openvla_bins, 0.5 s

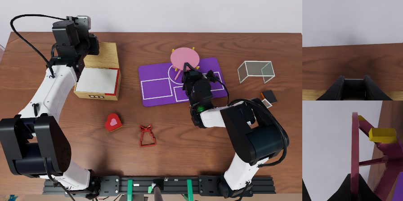R 151 -147 755, -13 -88 47, 1 47 88, 5. L -234 -246 693, 5 -63 78, 100 7 -1, 20. Camera 793, 1 -35 -94

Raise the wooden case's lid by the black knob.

128 128 128 128 128 128 0 128 128 128 128 128 128 0
